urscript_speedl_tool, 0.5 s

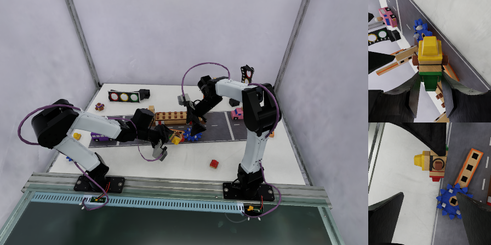R 18 687 694, -73 65 -20, -20 8 98, 86. L -71 732 686, 78 57 24, -55 82 -17, 31. Camera 819, -1 69 73, 100 1 0

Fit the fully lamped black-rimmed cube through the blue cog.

speedl(in_tool([0.000, 0.001, 0.000, 0.00, 0.00, 0.00]), a=5) # right
rq_move(5) # right
speedl(in_tool([0.005, -0.005, 0.012, 0.01, 0.00, 0.02]), a=5) # left
rq_move(255) # left
